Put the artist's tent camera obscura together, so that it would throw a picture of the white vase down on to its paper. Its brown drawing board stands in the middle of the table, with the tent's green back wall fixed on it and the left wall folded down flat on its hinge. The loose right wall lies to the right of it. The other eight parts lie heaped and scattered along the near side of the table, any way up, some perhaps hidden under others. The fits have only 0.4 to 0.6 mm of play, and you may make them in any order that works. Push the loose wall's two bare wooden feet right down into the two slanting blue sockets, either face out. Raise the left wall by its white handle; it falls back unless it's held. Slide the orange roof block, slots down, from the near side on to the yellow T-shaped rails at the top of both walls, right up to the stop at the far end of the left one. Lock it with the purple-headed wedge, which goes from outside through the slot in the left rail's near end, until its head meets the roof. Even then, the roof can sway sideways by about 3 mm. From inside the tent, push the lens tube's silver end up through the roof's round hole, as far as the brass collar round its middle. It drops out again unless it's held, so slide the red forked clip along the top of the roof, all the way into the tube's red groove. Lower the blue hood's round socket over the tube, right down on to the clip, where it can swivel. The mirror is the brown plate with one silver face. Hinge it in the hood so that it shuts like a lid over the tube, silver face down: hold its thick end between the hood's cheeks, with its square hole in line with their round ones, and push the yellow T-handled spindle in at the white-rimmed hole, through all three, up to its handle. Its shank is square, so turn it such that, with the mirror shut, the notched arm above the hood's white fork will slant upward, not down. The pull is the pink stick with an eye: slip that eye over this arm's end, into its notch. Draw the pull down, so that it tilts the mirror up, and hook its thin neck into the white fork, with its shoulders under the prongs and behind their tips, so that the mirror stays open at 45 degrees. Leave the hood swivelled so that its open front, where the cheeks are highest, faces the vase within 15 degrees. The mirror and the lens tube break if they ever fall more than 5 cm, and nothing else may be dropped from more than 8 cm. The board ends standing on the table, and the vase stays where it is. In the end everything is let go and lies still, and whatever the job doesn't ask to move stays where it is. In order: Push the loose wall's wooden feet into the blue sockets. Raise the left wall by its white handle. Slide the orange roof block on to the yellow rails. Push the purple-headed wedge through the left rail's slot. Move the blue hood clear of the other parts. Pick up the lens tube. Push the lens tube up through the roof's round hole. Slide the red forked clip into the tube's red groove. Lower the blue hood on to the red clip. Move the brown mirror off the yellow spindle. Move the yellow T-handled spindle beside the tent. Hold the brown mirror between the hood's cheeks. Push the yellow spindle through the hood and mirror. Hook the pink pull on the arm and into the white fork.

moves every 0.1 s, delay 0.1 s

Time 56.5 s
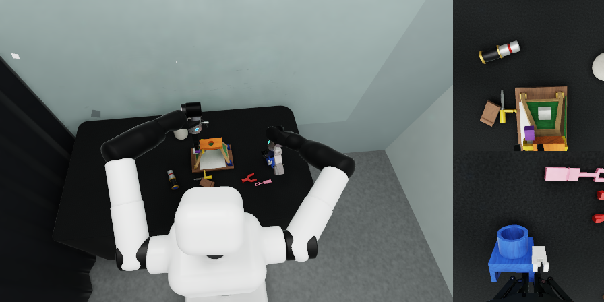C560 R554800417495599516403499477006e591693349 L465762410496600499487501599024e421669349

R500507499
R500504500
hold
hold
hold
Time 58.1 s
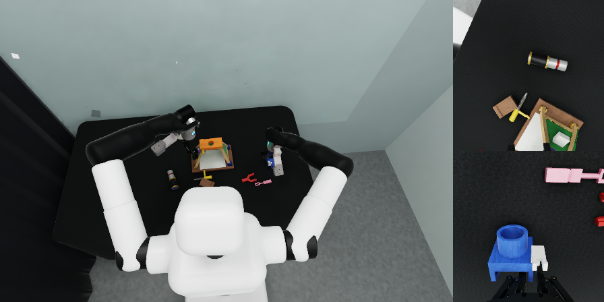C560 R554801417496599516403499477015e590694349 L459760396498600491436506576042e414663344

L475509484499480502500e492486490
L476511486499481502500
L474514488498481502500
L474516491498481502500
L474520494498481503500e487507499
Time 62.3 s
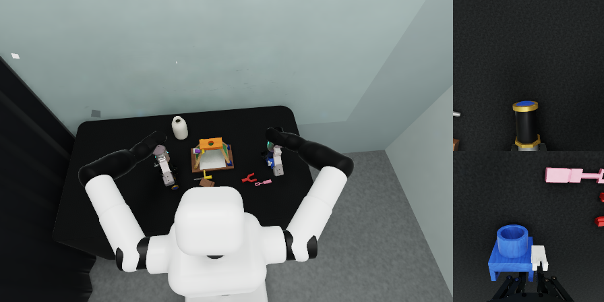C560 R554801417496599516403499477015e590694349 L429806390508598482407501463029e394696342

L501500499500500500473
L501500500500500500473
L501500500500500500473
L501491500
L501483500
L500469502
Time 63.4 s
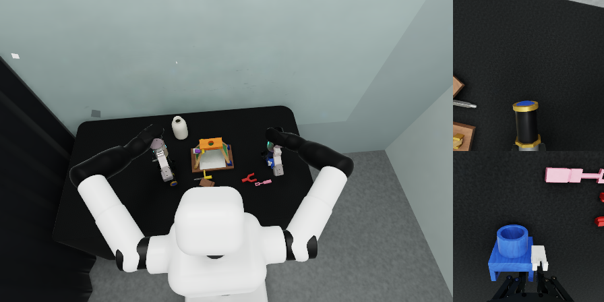C560 R554801417496599516403499477015e590694349 L430794390508598482407501462028e391690339

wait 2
R501486498 L507498500507502498490
R501472496 L515496500514504496490
R499466496502503503500 L527491497515504494490
R496468495504506506500 L534488497514504495490
R497477495504505505500 L529489497510503496490
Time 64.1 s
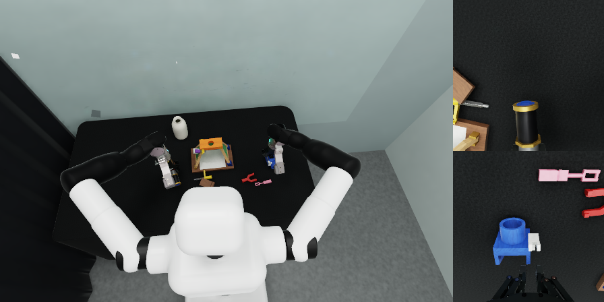C560 R553792415494598517402497480015e594690346 L436792391512599499406511468028e386688334

R490483492504505506528 L529489497509503497490
R481486488505507509528 L532489499510502497490
R478487485505508510519 L538488498510503496490
R475489482504507509500 L536488497510503497490
R471490481503506509500 L535488497510503497490
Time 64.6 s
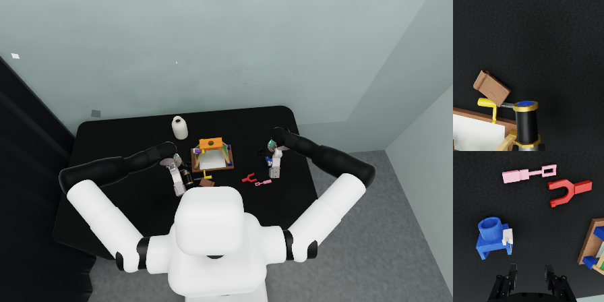C560 R547784411484595525401486490041e602687338 L450788390516598515406520474028e385687333

R469491480503506510500 L536489497509503497490e505506505
R481494487502504507500 L524493498506503498490e504506504
R481496487501503506500 L526493496506503498490
R476495485501505507500 L531490498509502498490
R472496481501504508500 L537489496510503497490
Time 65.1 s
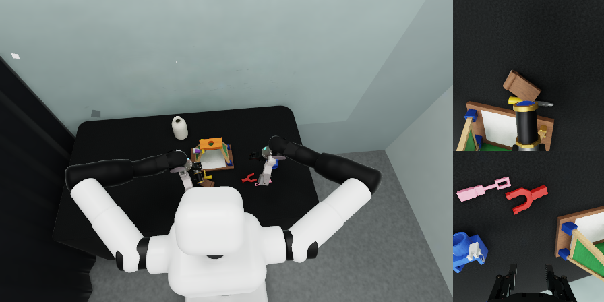C560 R533779403473591532404471500042e606688334 L466782390520593530405527481028e387688336

R476497483501504506500e505509495 L536490496511504497490
R479498485500504506500 L537490496513504496490
R485499489499502504500 L528493495509503497490
R495500495492521510500 L520496495510504497490
R499500499485542517500 L517495499515504496490e502510502
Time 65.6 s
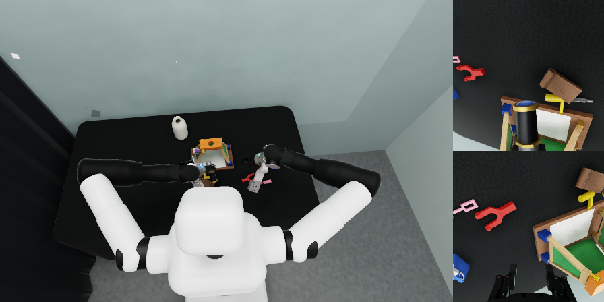C560 R523778396466588534409460511042e608691332 L481777390527584547406534492028e393690340

R502502499482549519500 L511500495508503497490e500509501
R501502499482548519500 L504504494
R501502499482548519500
R501501500482548519500
R502501500482548519500e504525493
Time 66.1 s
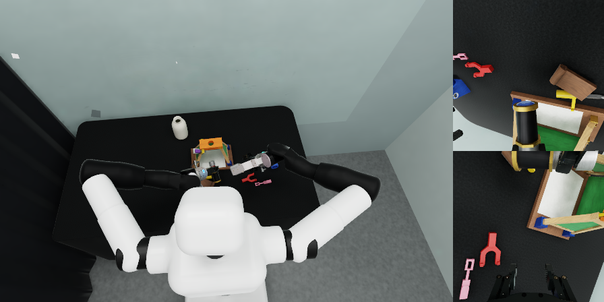C560 R523778396466588534461454580042e609696331 L485777389530578554407537499028e394692341

R502501500483548519500e503530492
R501503498482549519500
R502503498482548519500
R492502493488530514500
R484501488494515509500
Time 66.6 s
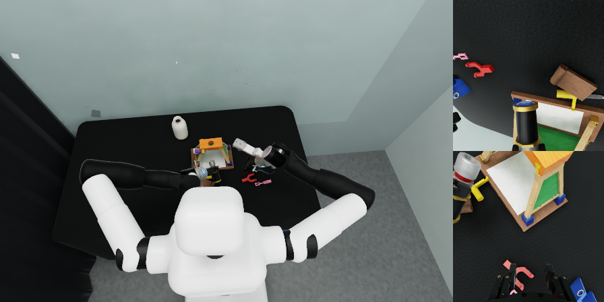C560 R522777395466587535553487584042e610710327 L485777389531578554407537499028e394692341

R474499483498507507500
R469498481498506507500e495506505
R474499483498504506500e496502506
R475498484498505505500
R472498483497507506500
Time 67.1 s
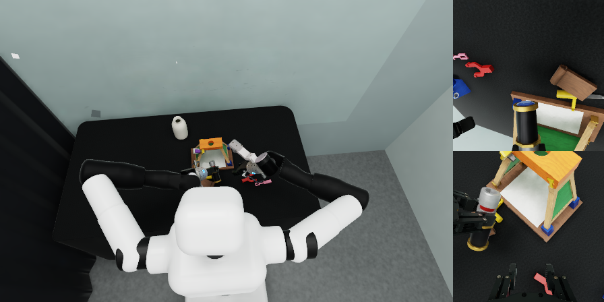C560 R511776388460585536566499576042e609715328 L485777389531578554407537499028e394692341

R470498480496506506500
R480500486497504504500
R484500490497505503500
R485500491496506503500
R485499490496505503500
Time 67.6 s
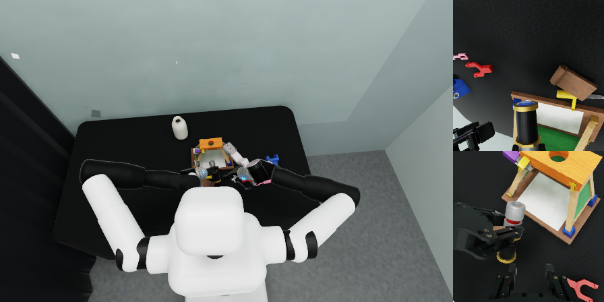C560 R500775381458583536574510566042e604719332 L485777389531578554407537499028e394692341

R488500492497505503500
R491500494497504502500
R493500494497503501500
R493500496497505501500
R493500496495507502500
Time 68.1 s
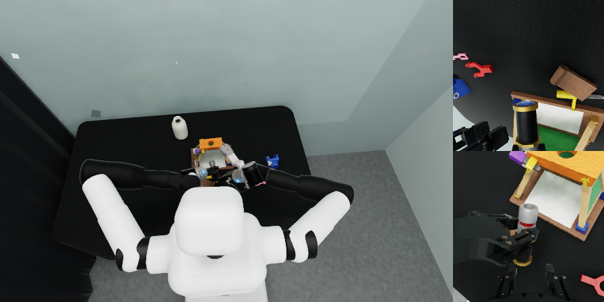C560 R495775378457584534579516559042e601722334 L485777389531578554407537499028e394692341

R493500495494508502500
R495500498495507501500
R497501499497504500500
hold
hold
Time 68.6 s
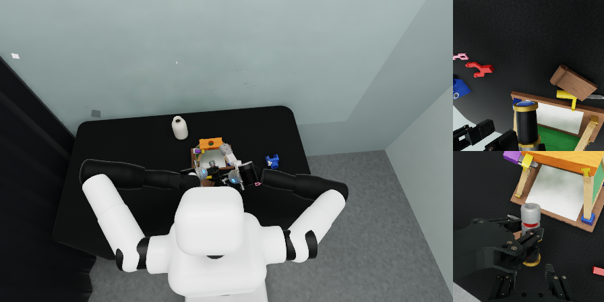C560 R492775376459586532584522549042e597724337 L485777389531578554407537499028e394692341

hold
hold
R497506503501500500500
R494512505502499499500
R495512501
R495511500
